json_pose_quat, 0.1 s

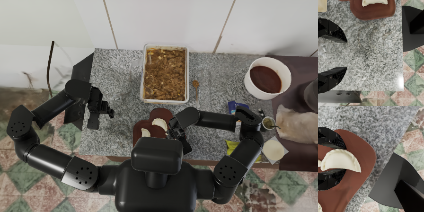R 268 -85 36, 1 1 -100, -50 87 0, 48. L 352 301 147, 0 1 -100, 2 100 1, 61. Camera -40 -5 1356, 36 1 -93, 4 -100 1
{"right": {"position": [0.268, -0.085, 0.036], "rotation": [0.005, -0.257, 0.966, 0.002], "gripper": 0.048}, "left": {"position": [0.352, 0.301, 0.147], "rotation": [0.001, 0.011, 1.000, 0.003], "gripper": 0.061}}

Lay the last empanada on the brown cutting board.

{"right": {"position": [0.264, -0.084, 0.030], "rotation": [0.002, -0.259, 0.966, 0.003], "gripper": 0.046}, "left": {"gripper": 0.062}}
